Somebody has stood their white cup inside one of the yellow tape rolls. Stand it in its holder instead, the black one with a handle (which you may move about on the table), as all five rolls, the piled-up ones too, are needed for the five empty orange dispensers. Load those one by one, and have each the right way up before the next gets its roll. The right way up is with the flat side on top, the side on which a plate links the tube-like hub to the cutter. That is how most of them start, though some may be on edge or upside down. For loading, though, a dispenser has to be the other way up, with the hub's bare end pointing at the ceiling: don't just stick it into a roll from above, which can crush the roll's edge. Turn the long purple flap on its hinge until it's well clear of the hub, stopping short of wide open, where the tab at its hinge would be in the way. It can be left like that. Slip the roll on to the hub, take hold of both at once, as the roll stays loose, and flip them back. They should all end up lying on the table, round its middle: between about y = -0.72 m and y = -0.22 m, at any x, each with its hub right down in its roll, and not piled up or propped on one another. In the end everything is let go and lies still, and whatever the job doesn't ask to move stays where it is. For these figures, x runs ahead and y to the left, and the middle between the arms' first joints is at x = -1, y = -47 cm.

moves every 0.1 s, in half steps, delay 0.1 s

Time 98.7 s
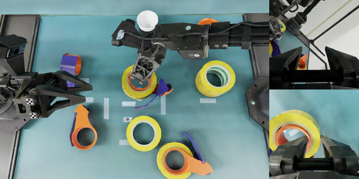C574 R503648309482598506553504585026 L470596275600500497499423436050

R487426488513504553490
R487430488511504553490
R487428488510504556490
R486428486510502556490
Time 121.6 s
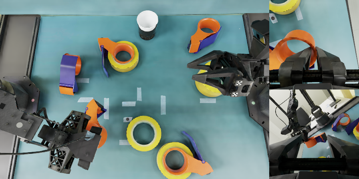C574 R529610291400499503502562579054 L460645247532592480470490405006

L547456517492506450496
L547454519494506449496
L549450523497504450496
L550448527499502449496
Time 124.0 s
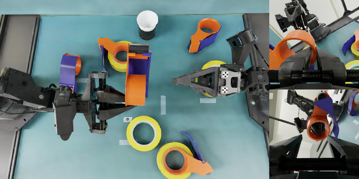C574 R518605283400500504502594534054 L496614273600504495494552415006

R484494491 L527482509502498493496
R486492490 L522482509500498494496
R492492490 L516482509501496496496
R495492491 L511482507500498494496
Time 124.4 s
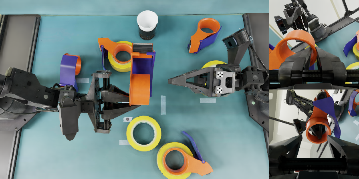C574 R516605283400500504502594534054 L498614273600503496495552415006

R497492491 L508484505
R497492491 L508484505502498495496
R498492490 L509482507500498494496
R498492490 L509482507500498494496
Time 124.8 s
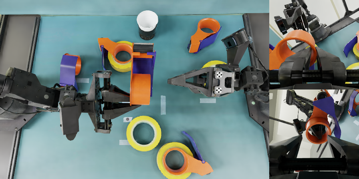C574 R516605283400500504502594534054 L498614273600503495494552415006

R498492490 L509484507
R498492490 L509484507
R498492490 L509482507500498494496
R498492490 L509482507500498494496
R499494492 L509482507500498494496
R501494496 L507482508501496496496
R499494498 L507482508501496496496
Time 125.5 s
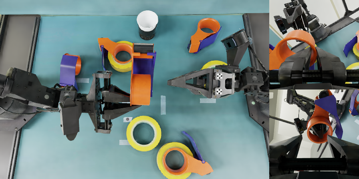C574 R516605282400500503501594534054 L498614273600503495494552415006

R500494500 L508480505500498494496
L508480505502498493496
L508480505500498494496
L508480504500500494496
L508480505502498493496
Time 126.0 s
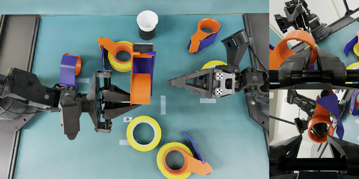C574 R516605282400500503501594534054 L498614273600504496495552415006

L508480505500498494496
L508480505500498494496
L508480505
L508480505
L508480505502498493496
L508480505502498493496
L508480505
L508482505
L508482505
L508482505
L508482505
R481522494498502501500 L508480505
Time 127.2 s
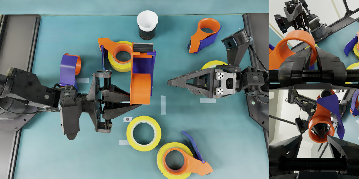C574 R516604282400499503500594534054 L499614273600503496495552415006

R462540484497502503500 L506484504
R454532485 L504492505
R456516490 L504494505
R468504499 L504492505
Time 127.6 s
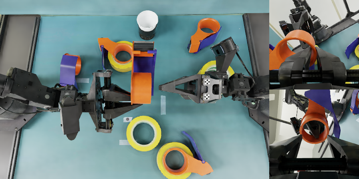C574 R510609280400498503499595532054 L499613273600501496496552415006

R477500500 L504494505
R488504502 L502494506
R492508503 L502494506
R496520508503500501508 L502494506
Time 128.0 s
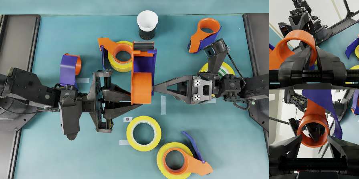C574 R506609280400498503499595532054 L499612273600501496496552415006

R498526513503500501508 L502494506
R500536517502502499505 L502494506
R502542518 L501494504
R495534515 L503496501
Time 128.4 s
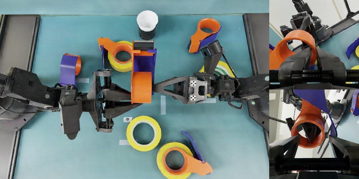C574 R505613281400497503498594533062 L499612274600501497497552415006

R489526510 L503496501
R488516509
R488506507
R486502507
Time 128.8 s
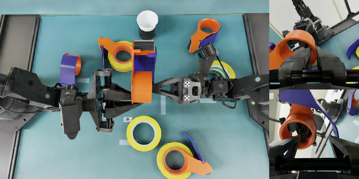C574 R502617282400498503499594533062 L499612274600501497497552415006

R485500505
R489502506
R489502506
R488502507
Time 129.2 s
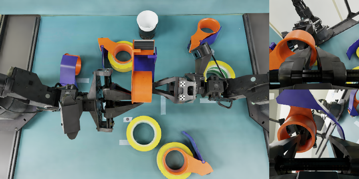C574 R500617282400498503499594533062 L500612274600500497497552415006

R491502505
R496502506
R500500506
R502502506
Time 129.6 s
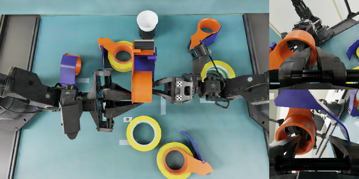C574 R499617282400498503499594533062 L500612274600500497497552415006

R502502506
R502500506
R502502506
R502500506
R502502506
R502500506
R502502506
R502500506
R502500506
R502500506
R502500506
R504496511500500500460
R507492514500500500460
R507490512501500502460
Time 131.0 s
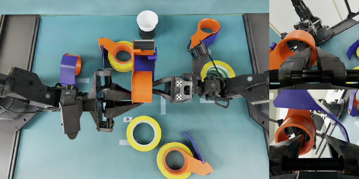C574 R499617283400498503499594533039 L500612274600500497497552415006

R506494506500500500471
R506496500500500500484 L500500500500500500522
R504500501500500500495 L497498499500500500522
R504500501500500500495 L497500499500500500515
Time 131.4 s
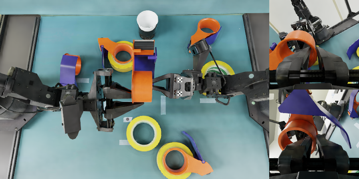C574 R499616284400498503499594533006 L500612274600501497497553415024

R504498501500500500495
R504498501
R504500501
R505498502
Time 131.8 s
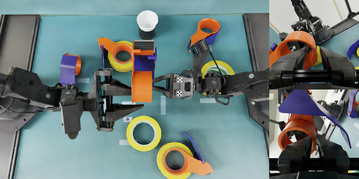C574 R499616284400498503499594533006 L500612274600500497497553415026

R515498501 L480500499
R525498499 L464498500
R534502505510502492495 L439502501
R538508510520504484495 L423504498499502503500
R532508512520504484495 L432506495
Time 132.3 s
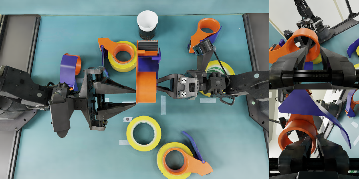C574 R502617284400501503502593536006 L493610275600499498499552415026

R528514513520502480495 L431512504486502503525
R525520516525502476495 L425518510475502503525
R519518512520502480495 L440518511478500504513
R520520514522500477495 L464518513474500503500
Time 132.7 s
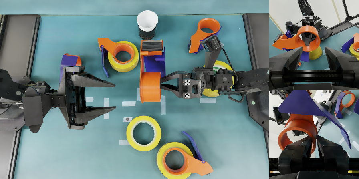C574 R506619286401513506514587548006 L481610276600498497498544410049

R521524516527498473495 L480522520463500505500
R521528518530498470495 L485522524457500505500
R521530518531496468495 L488522526457500505500
R519526517528494466495 L489522521456500503500
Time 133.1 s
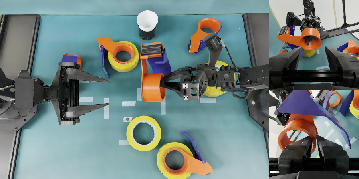C574 R510625289405529508528574561006 L478610279600498497498521402050

R517526517526494467495 L489524521456500503500
R519526517524492466495 L488524519457500505500
R518526515524490466495 L489526521458502507500
R518524515524488466495 L488526519458502507500
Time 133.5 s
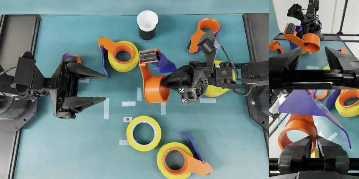C574 R513632291413549510539555573006 L476611282600496498498492400050

R518524515522488467495 L487526517457502505500
R518524515519486465495 L486524516457502505500
R516524515519484463495 L486526516458502507500
R518526515516484462495 L485528516458502507500
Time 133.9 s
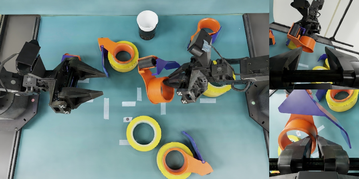C574 R517637293425565511542535584006 L475612285600496498496464407050

R517528513514484463495 L485528516456502507500
R519528512512482464495 L484526514456502507500
R517526511512482462495 L484528514457502509500
R517524511508482463495 L483516511458502509500
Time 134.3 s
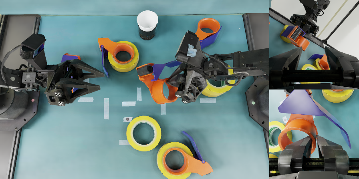C574 R521642295441580510538517591006 L473614288600497497496438421050

R517524511507480461495 L484506510458502509500
R519524510505478462495 L488496507475500507500
R517522511503480463495 L493492505492500507500
R516522509502480463495 L496498501498500507500
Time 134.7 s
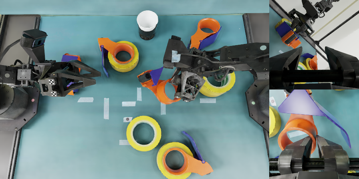C574 R524647297461592508528504596006 L470612290600498497496423436050

R515520507499478462495 L501504502
R515522507497478463495 L503508503
R516522509495478463495 L503510503
R512532509495482470495 L503510501
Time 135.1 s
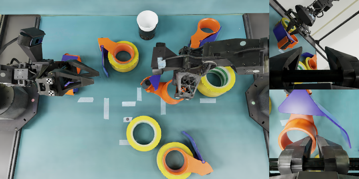C574 R527652298483598504514499599006 L470611290600499497497423437050

R508538505496488476495 L503508503
R507538502496490482495 L503510501
R504526501498494488495 L503510501
R501520502498498494495 L503510503
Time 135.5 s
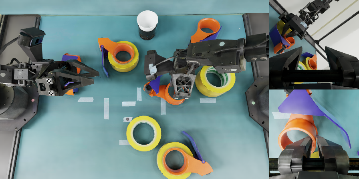C574 R529659299497600501505499600006 L470611290600499497497423437050

R498516501 L503510501
R498516501 L503510501
R500516500 L503510501
R504516499 L503510501
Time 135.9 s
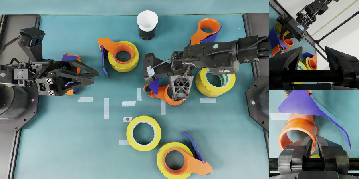C574 R529662300499600501505499600006 L470611290600499497497423437050

R506516498 L503510501
R508518499 L503510501
R508514499499500498519 L503510501
R508508499499500498519 L503510501
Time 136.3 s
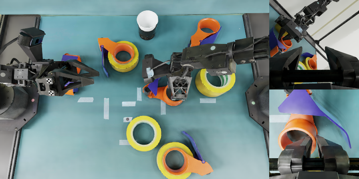C574 R528664300498600501505499600008 L470611290600499497497423437050

R508504499499500498514 L503510501
R509504497 L503506501
R509504497 L503506501
R508504499 L503504501
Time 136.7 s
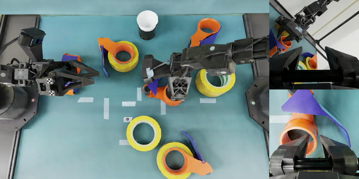C574 R528664300498600501504499600023 L470611290600500497498422437050

R510504498
R510504498
R508504499 L501504502
R508504499 L501504502
R508504499 L501504502
R508502499 L501504502
R510502498 L501504502
R508502497
R508502499
R510502498
R510502498
R508504499
R508502499
R508502499
R508486499
R508470499
R513440495499502498500
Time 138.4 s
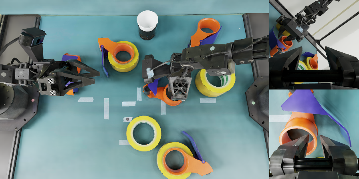C574 R529664300499600500504500600023 L470612290600501497498423437050

R517414494501506502500
R540406488499514503520
R562410482499518503520
R579434478500522500511
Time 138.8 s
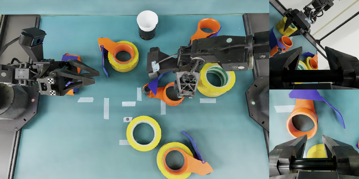C574 R533651299499600500509500600037 L470612290600501497498423437050

R583454476500522500500
R578468476499520498500
R576478475499518498500
R571488474499516496500
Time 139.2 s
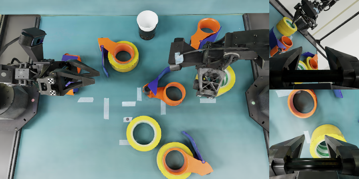C574 R548642295498600501524500597043 L470612290600501497498423437050

R562492478499514498500
R549498482499512496500
R539508484499508496500
R533514486499506496500
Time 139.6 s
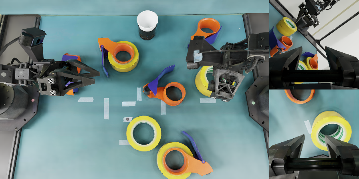C574 R556640293498600501532500595043 L470612290600501497498423437050

R529516487499506498500
R524516489
R519516489499504498500
R516518490
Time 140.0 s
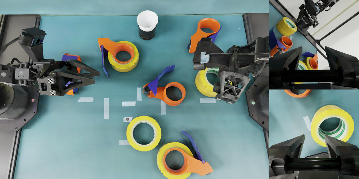C574 R559642292498600501534500594043 L470612290600501497498423437050

R510520492
R509524495
R507518495
R507514495
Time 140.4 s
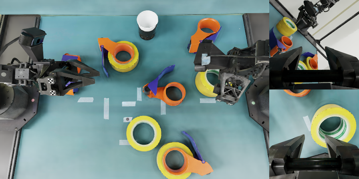C574 R560644292497600501535500594043 L470612290600501497498423437050

R507510495
R509510495
R509510495
R507510495
R507510495
R507510495
R507508495
R509508495
R509508495
R509508495
R507508495
R507508495
R507508495
R507506495
R507506495
R504506494
R504506494
R504506494
R505506496
R505506496
R505504496
R505504496
R503504497
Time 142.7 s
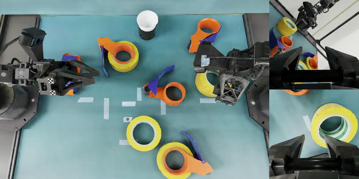C574 R560645291498600501535500594043 L470612290600500497498423437050

R503504497
R503504497
R503502497
R503502497
R503504497
R503504497
R504502499
R503502497
R504524499
R504544499
R502552499
R504550499
R504540501
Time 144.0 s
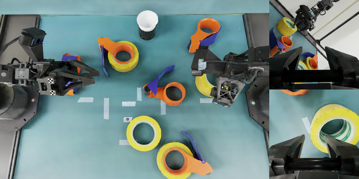C574 R560652291499600501535500594043 L470612290600500497498423437050

R504532501
R504520499499500498460
R504512501499500496460
R504506499497500499471
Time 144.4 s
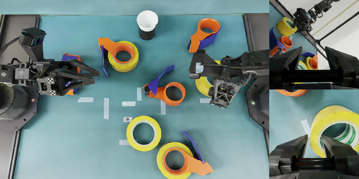C574 R560656291499600501535500594025 L470612290600500497498423437050

R504504499497500499480
R504504499499500498480
R504504501499502498481
R502488499
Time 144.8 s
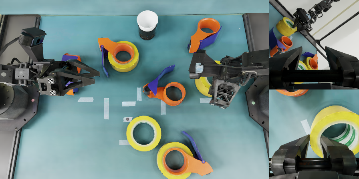C574 R560656291499600500535500594020 L470612290600500497498423437050

R502470499
R471440498506500504490
R437418497512500510490
R421424488515500512490
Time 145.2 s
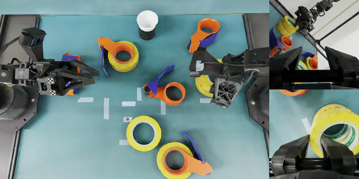C574 R558650291500600502536499593020 L470612290600500497498423437050

R420440484514500510490
R424450483513498508490
R447468489508498505490
R445480484510500503490
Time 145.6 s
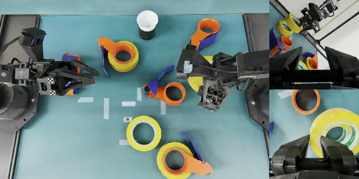C574 R546641288495599509536493593020 L470612290600500497498423437050

R435488479511502502490
R423488468513500502490
R423500464515500501490
R435510466513500500490
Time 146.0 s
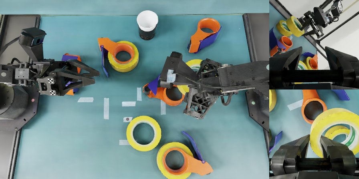C574 R534641283496598517538486592020 L470612290600500497498423437050

R446516473510500498490
R463508481508500499490
R473508489507500502490
R478510491
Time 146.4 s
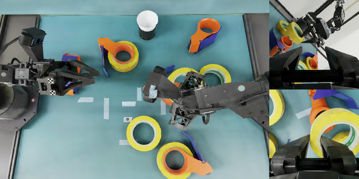C574 R528644280498598521538481591020 L470612290600500497498423437050

R480510492503500503490
R482508492
R483504493503500503490
R485500495
